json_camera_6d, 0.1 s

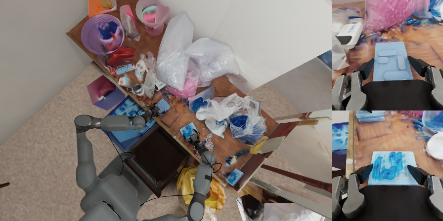R 184 178 1411, -35 -51 79, 87 -48 7, 95. L -42 -29 1422, 51 -38 77, 69 71 -10, 88. Camera 1436, 1 -15 -99
{"right": {"position": [0.184, 0.178, 1.411], "rotation": [-0.341, -0.713, -0.613, 0.873, -0.481, 0.074], "gripper": 0.095}, "left": {"position": [-0.042, -0.029, 1.422], "rotation": [0.513, -0.585, -0.628, 0.694, 0.714, -0.099], "gripper": 0.088}}

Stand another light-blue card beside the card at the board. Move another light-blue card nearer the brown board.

{"right": {"position": [0.184, 0.178, 1.411], "rotation": [-0.340, -0.713, -0.614, 0.874, -0.481, 0.074], "gripper": 0.091}, "left": {"position": [-0.042, -0.029, 1.422], "rotation": [0.512, -0.585, -0.628, 0.694, 0.714, -0.099], "gripper": 0.085}}
